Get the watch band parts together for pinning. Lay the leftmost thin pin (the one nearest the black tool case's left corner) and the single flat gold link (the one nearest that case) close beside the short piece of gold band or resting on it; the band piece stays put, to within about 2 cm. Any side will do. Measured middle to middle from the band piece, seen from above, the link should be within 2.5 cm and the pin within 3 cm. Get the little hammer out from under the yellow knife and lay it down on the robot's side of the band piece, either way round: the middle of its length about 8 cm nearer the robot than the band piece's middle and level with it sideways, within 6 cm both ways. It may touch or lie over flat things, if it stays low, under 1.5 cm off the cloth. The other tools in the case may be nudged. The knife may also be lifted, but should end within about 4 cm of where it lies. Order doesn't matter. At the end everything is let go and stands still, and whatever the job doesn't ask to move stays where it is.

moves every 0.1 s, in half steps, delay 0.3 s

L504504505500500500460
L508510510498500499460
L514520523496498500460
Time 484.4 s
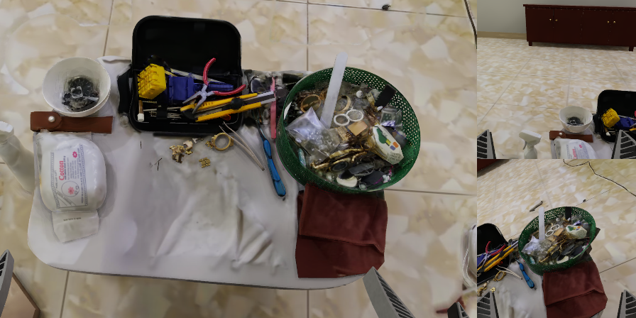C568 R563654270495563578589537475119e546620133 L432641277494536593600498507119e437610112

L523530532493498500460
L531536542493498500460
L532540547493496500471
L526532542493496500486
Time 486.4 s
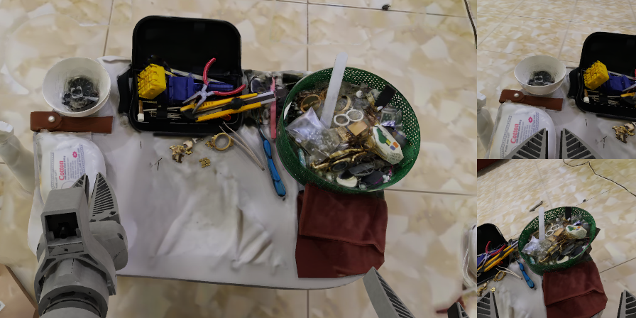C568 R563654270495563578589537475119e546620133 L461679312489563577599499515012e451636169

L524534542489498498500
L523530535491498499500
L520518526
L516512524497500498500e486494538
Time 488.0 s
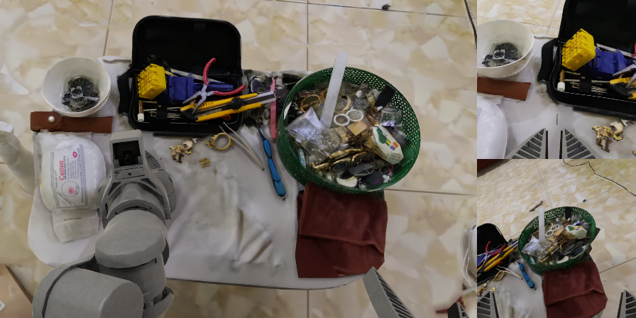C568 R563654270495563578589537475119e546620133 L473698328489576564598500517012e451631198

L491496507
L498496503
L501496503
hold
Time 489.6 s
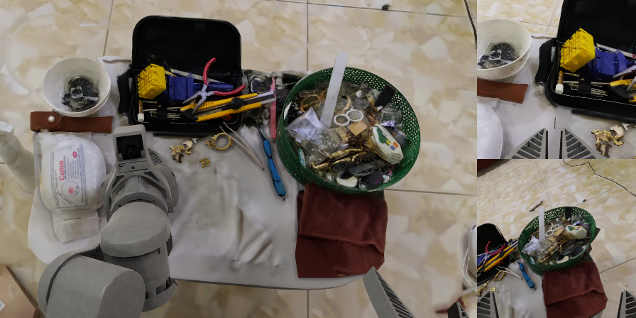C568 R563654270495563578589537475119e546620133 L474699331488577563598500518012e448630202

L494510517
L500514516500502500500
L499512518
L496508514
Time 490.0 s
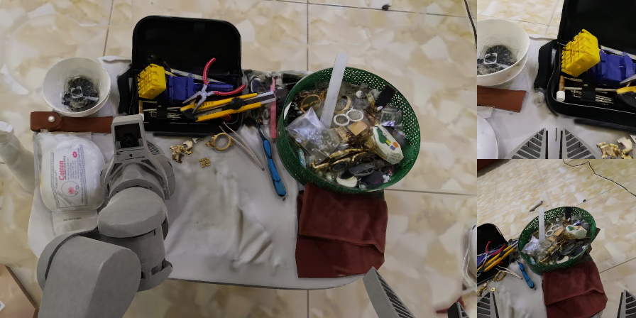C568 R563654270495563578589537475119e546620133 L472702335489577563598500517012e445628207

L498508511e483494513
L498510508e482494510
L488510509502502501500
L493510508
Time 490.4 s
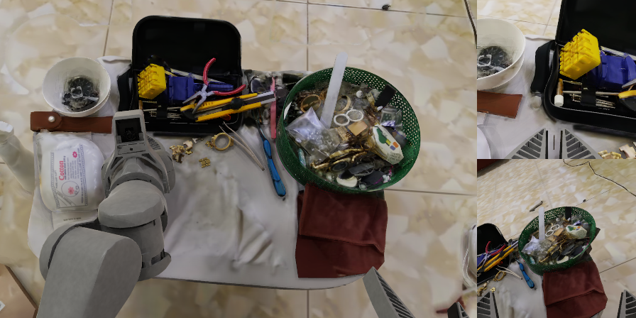C568 R563654270495563578589537475119e546620133 L473704338490577563599500516012e444627210

L498512503
L502510501
L502506501
hold
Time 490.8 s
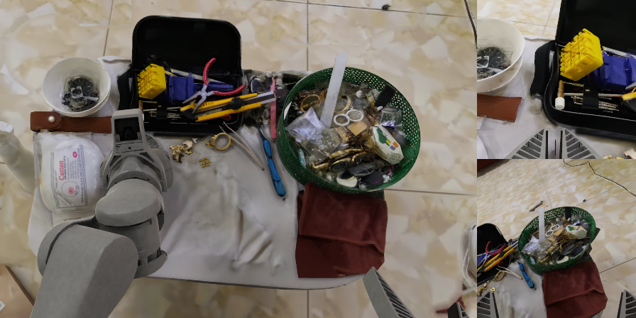C568 R563654270495563578589537475119e546620133 L472706340490576564599500516012e442626212

hold
hold
hold
hold
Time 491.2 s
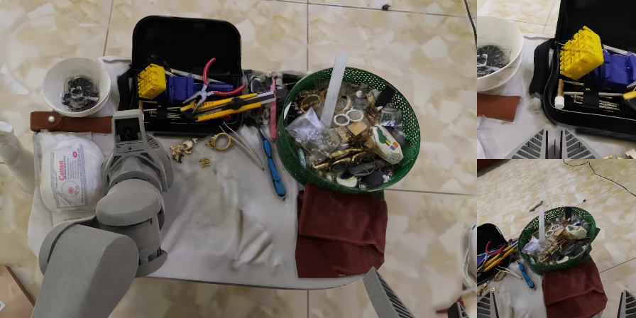C568 R563654270495563578589537475119e546620133 L472707340490577564599500516012e442625212

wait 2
L501502498
hold
L501504498
L501506498
L501506498
hold
L500502500
L500502500
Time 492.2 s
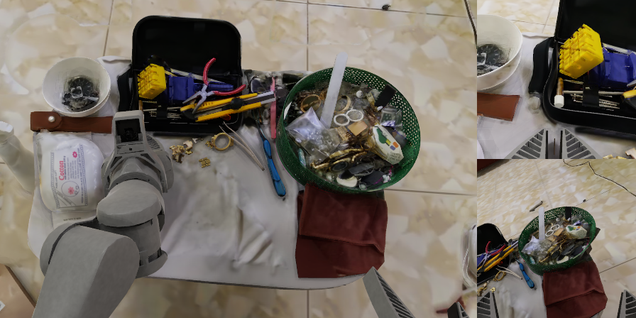C568 R563654270495563578589537475119e546620133 L472708340490576564599500515012e442625212

L500502500
Le490496508
Le490494508
L490502501
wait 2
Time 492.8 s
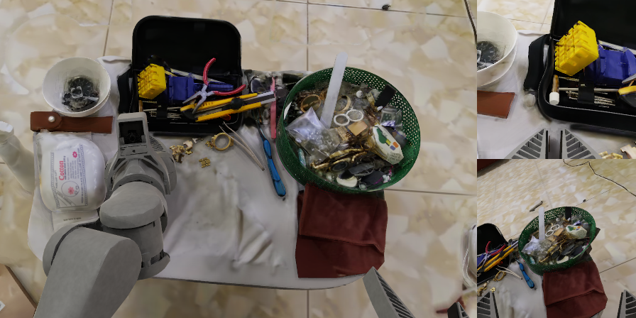C568 R563654270495563578589537475119e546620133 L473708340491576564599500515012e441625213

hold
L501502498498500499487
L501500498498500499487
hold
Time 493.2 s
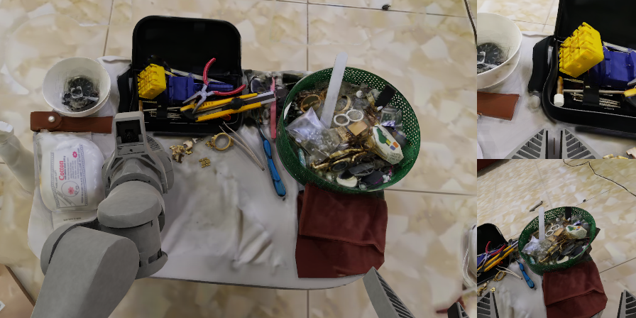C568 R563654270495563578589537475119e546620133 L472708340490576564599500515012e441625213

hold
hold
hold
hold
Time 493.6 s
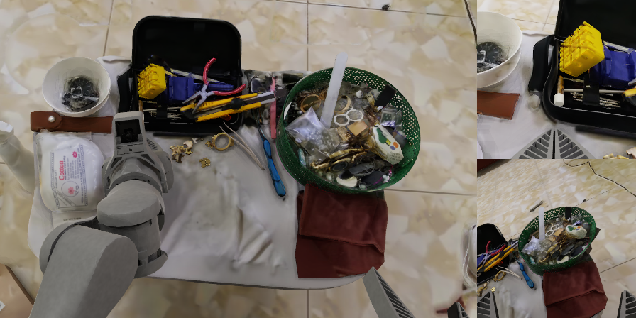C568 R563654270495563578589537475119e546620133 L472708340490577563599499516000e440625213

L500492500
L502484501
L512478491
L527474482
L544482466
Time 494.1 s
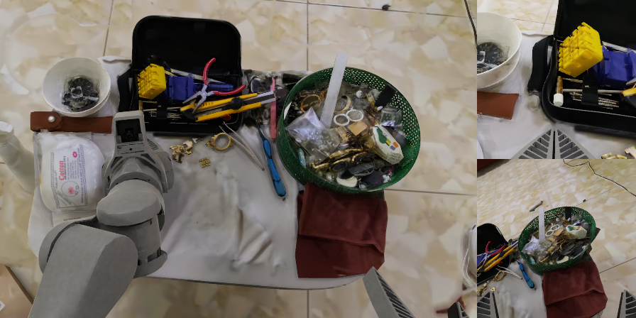C568 R563654270495563578589537475119e546620133 L472707340490577563599500515000e441625213

L549490462
L545496464
L526500476
L521500480
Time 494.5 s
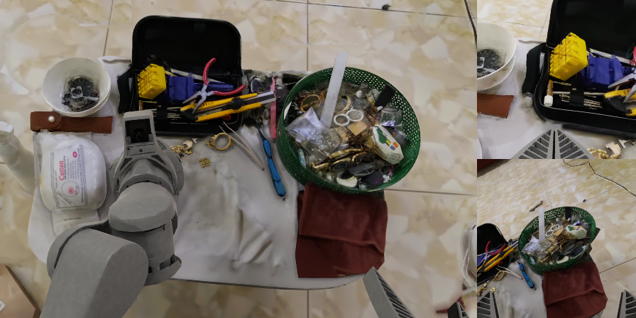C568 R563654270495563578589537475119e546620133 L477702336490576564599500516000e443626211

L521498480
L523498481
L516500484
L513502487
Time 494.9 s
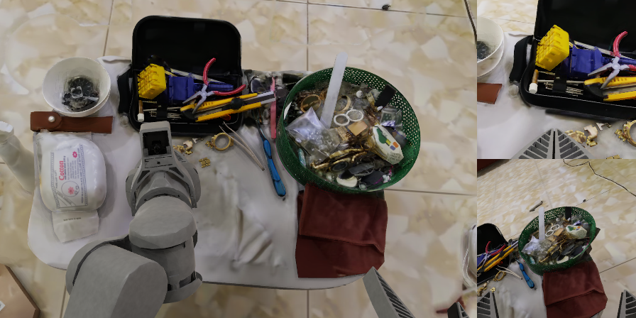C568 R563654270495563578589537475119e546620133 L483701332491577563599499516000e446628208

L510502487
L507502492
L507502492e516502493
L508500491e518502490
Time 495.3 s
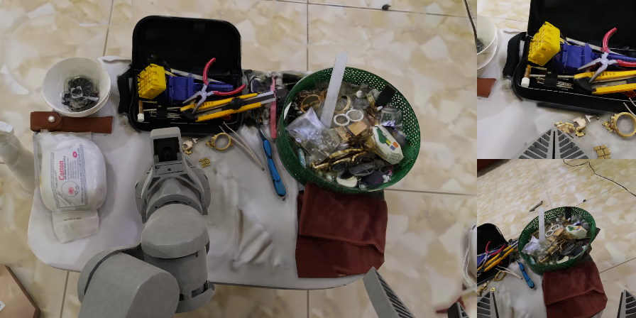C568 R563654270495563578589537475119e546620133 L486700330491577563599499516000e448628206

L514502488
L511502490
L504504493
L500504496
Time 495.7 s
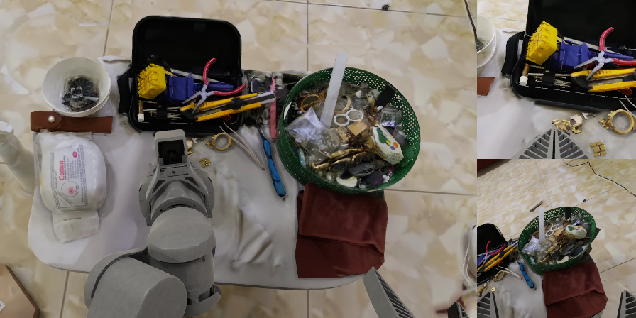C568 R563654270495563578589537475119e546620133 L487699329490577563599500516000e450629205

L499504497
L499504497
L499504497
L500504496
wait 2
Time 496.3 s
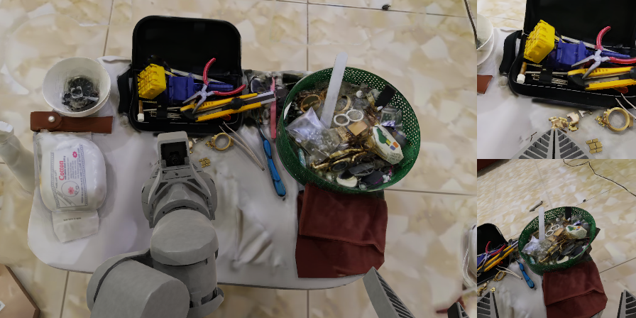C568 R563654270495563578589537475119e546620133 L488699328491577563599499515000e451629204

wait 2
L507500504
L511502504500498500500
L525502513
L535502519
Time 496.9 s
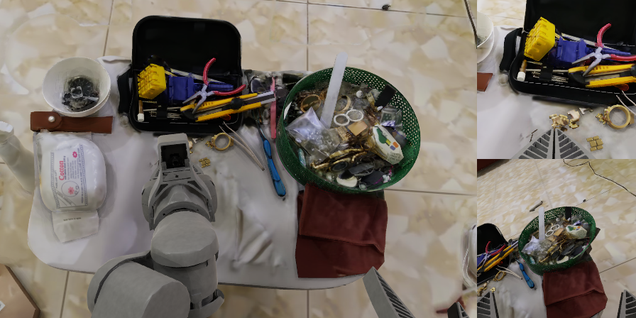C568 R563654270495563578589537475119e546620133 L488700328490577563599500515000e451629204

L547504523
L547506523
L539502521
L531500519
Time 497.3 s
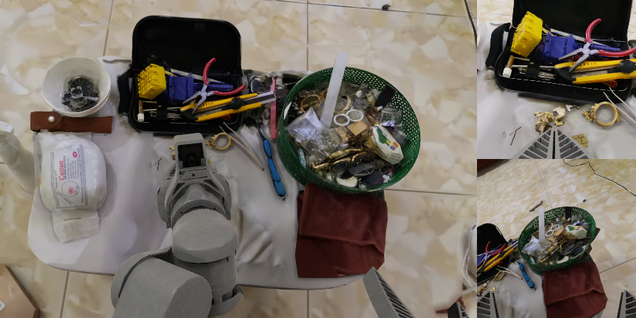C568 R563654270495563578589537475119e546620133 L494702329490577562599500516000e454627207

L527500517
L524500514
L520498514e502482527
L513500513e496484526
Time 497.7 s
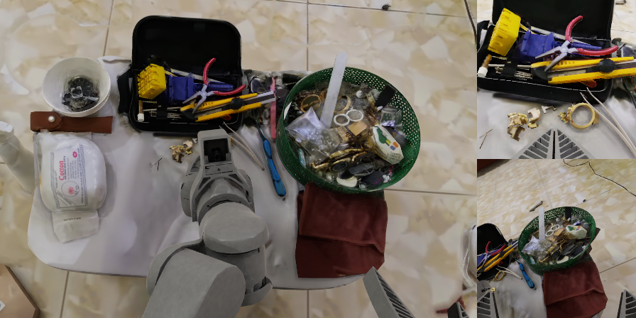C568 R563654270495563578589537475119e546620133 L501704331490577562599500516000e458623212

L497504512
L498506508
L501506505
L503504507
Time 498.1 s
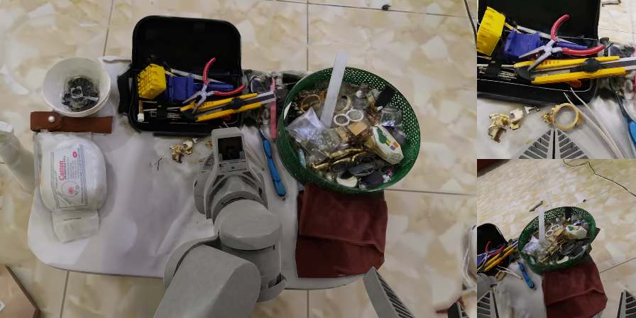C568 R563654270495563578589537475119e546620133 L505705333490577563599500516000e459621216

L501502505
L501502505
L501500505e494492513
L500496507e493492512
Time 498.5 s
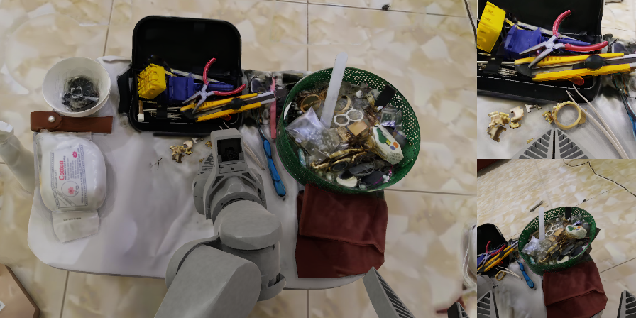C568 R563654270495563578589537475119e546620133 L505707333490577563599500516000e459620217

L489494510502498501514
L494496506502498501509
L496498502502498501507
L498498503
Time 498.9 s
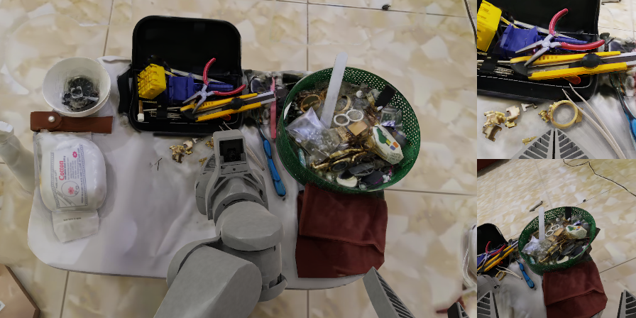C568 R563654270495563578589537475119e546620133 L506708333490577563599500516001e459619218

hold
L499496502
hold
hold
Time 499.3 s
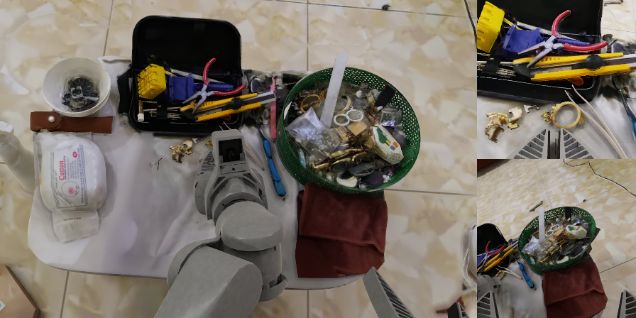C568 R563654270495563578589537475119e546620133 L505708333489577563599500516008e459619218

hold
hold
hold
hold
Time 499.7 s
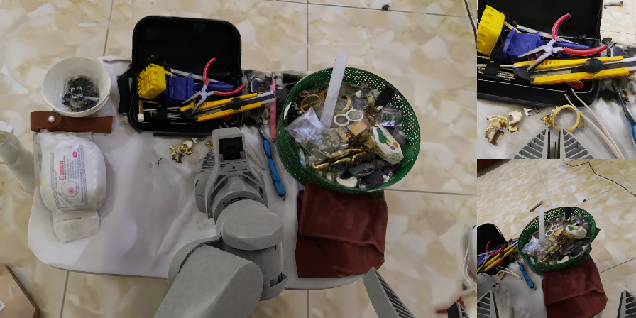C568 R563654270495563578589537475119e546620133 L505707334489576564599500517008e459619219

L500492500
L500482500
L493482500497506498500
L487488499492512498500
L474492501489520498517
L468492502488528497517
L461490507488528497509
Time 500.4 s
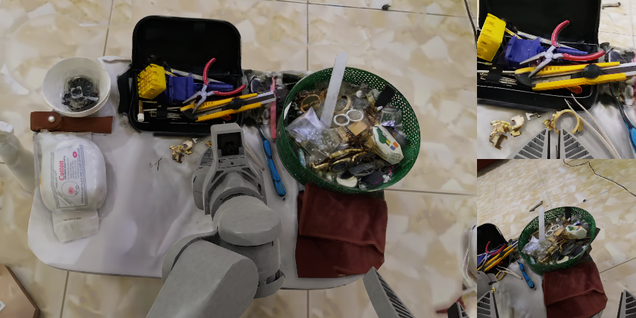C568 R563654270495563578589537475119e546620133 L504704334491577563599500514008e456620218

L461490507489524498500
L468488506491520499500
L480490506496512500500
L484490507496510500500
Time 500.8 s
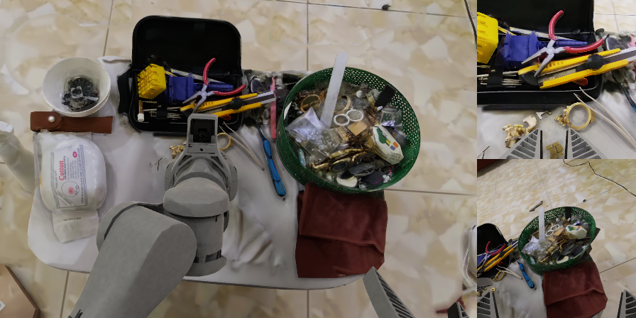C568 R563654270495563578589537475119e546620133 L499703333504583556600498496023e446620221

L489492503494512499500e471478525
L487492506496510500500
L481492508497508501500
L489494503496508500500
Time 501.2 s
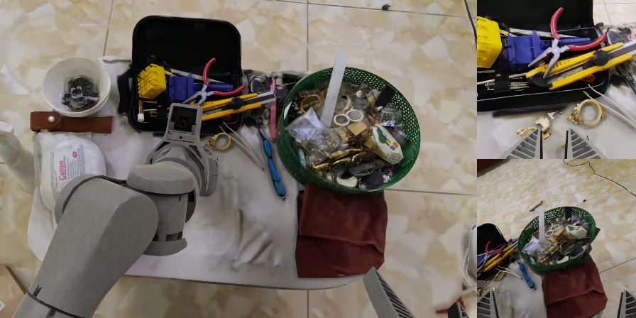C568 R563654270495563578589537475119e546620133 L496703333509585551599497487023e440617224

L492494502496508500500
L492494502496510500500
L495496501498506499500e481480516
L495496504e489488510
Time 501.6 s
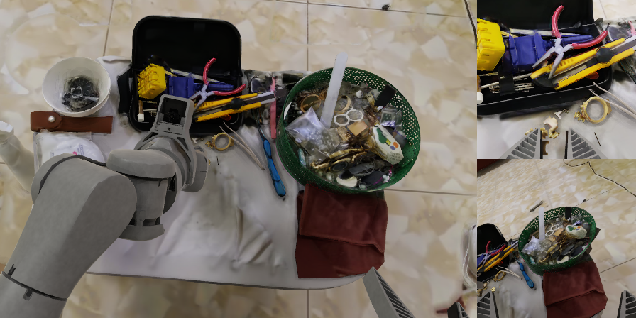C568 R563654270495563578589537475119e546620133 L493702334512587548598497481023e436614228

L491492511
L499492509
L503494507
L501494505
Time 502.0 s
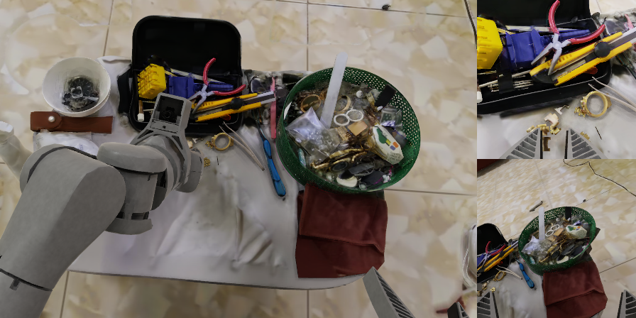C568 R563654270495563578589537475119e546620133 L492702333514588546597497478023e433611230

L502496504
L501496503
L502496501
hold
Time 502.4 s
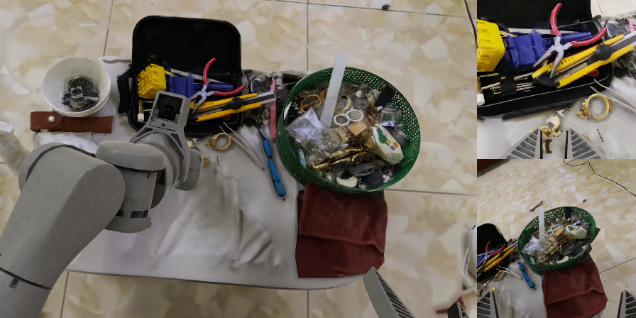C568 R563654270495563578589537475119e546620133 L492702334514587546597497478023e433611230

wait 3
L501504503
L500506504
L503508514
L506510520500502500500
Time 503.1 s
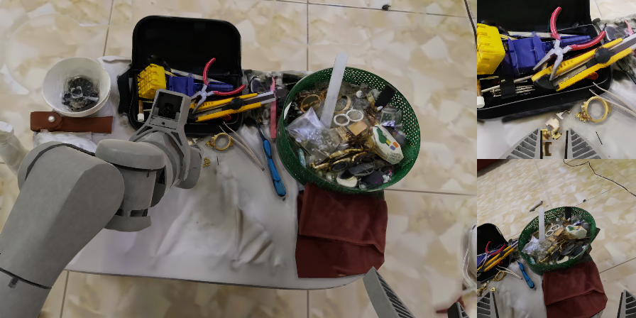C568 R563654270495563578589537475119e546620133 L492701334514587547597496478023e433611230

L504510524e507468530
L502508524
L498506522
L501504514
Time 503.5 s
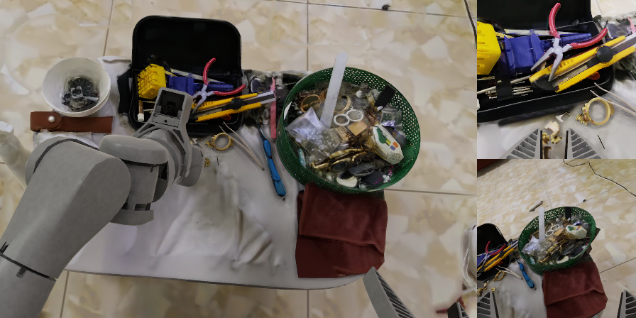C568 R563654270495563578589537475119e546620133 L493704336514588546597496477023e434608232

L503504511
L501506510
L502508508500502500500
L503506507
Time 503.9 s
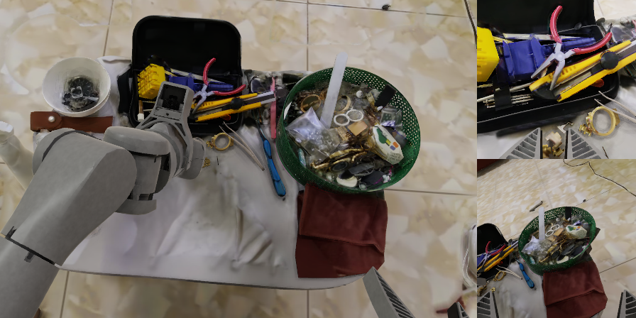C568 R563654270495563578589537475119e546620133 L493706339514588546597496477023e436605236

L501502505
L501504503
L501504503
hold
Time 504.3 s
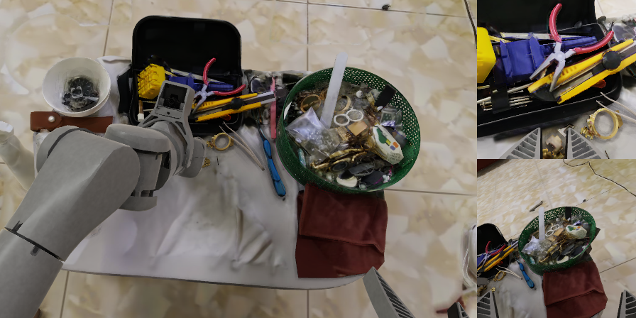C568 R563654270495563578589537475119e546620133 L493707340514588546597496476023e437603237

hold
hold
hold
hold
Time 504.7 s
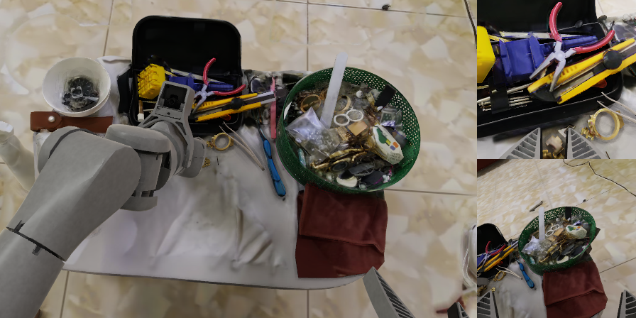C568 R563654270495563578589537475119e546620133 L493708340514588546597496476023e437603237

hold
hold
hold
L500502500
hold
hold
L500502500
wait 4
L500502500500500500495
L500502500500500500495
L500500500500500500495
L500500500500500500495
L500500500500500500495
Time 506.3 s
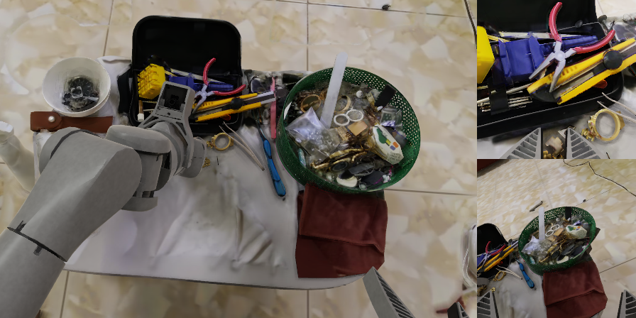C568 R563654270495563578589537475119e546620133 L493708340514588546597496476020e437603238

L500500500500500500495
L500500500500500500495
L500500500500500500495
L500500500500500500495
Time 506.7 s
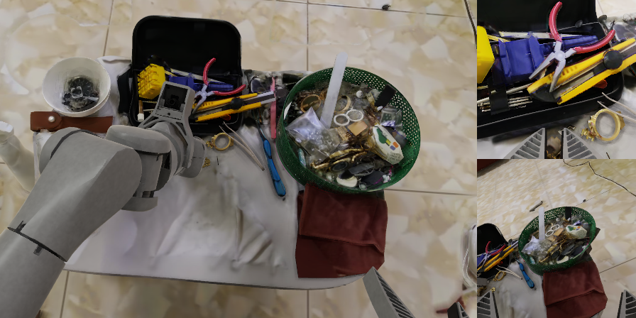C568 R563654270495563578589537475119e546620133 L493708340514588546597496476014e437602238

L500500500500500500495
L500500500500500500509
hold
L500496500
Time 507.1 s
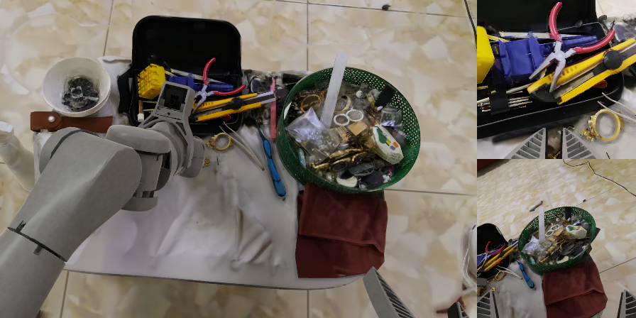C568 R563654270495563578589537475119e546620133 L493708340514588546597496476013e437602238

L500490500
L503490495
L509492489
L516500482
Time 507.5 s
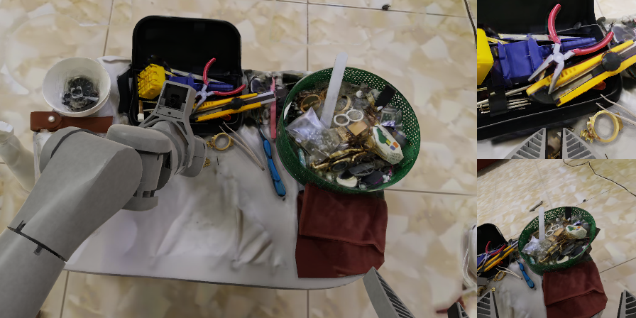C568 R563654270495563578589537475119e546620133 L494707341515587546597496476013e437603238

L520506479
L518508478
L513508482
L509508485
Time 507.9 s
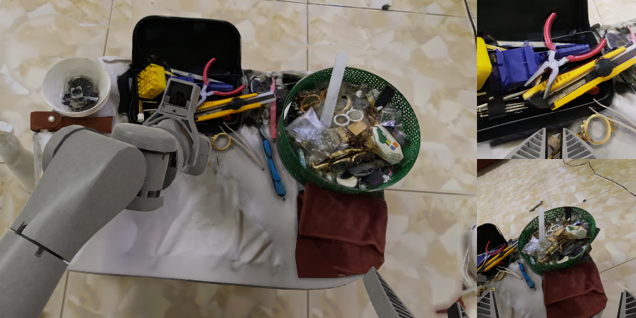C568 R563654270495563578589537475119e546620133 L495705340514587547597497476013e437603237

L509508485
L511510486
L511510486
L504512489
